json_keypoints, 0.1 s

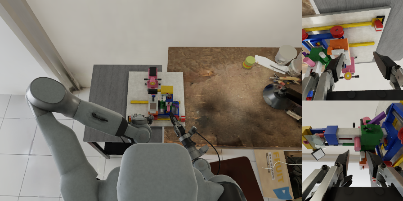R 394 -81 130, 88 47 -1, -1 -1 -100, 36. L 390 62 149, 58 -1 -82, 3 100 1, 58. Camera -7 4 1229, 40 2 -91, 1 -100 -1
{"right": {"points": [288.4, -138.1, 131.1, 394.3, -81.1, 157.9, 394.0, -81.5, 102.1]}, "left": {"points": [320.1, 62.6, 247.3, 390.9, 100.4, 150.0, 388.3, 22.9, 148.9]}}

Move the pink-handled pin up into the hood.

{"right": {"points": [299.6, -137.3, 130.4, 405.3, -80.0, 157.2, 405.0, -80.4, 101.6]}, "left": {"points": [320.2, 62.5, 247.4, 391.1, 100.2, 150.2, 388.5, 22.8, 149.1]}}
